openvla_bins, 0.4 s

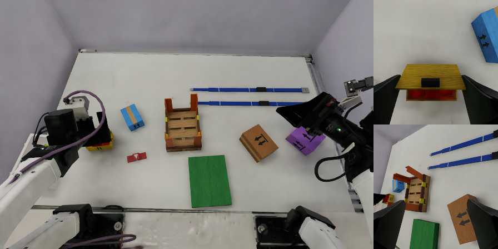R 298 -33 565, -45 -62 65, 74 14 65, 91. L -326 27 696, -9 -34 94, 99 -11 5, 86. Camera 706, -1 -45 -89

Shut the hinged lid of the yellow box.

128 128 128 128 128 128 254 128 128 128 128 128 128 255
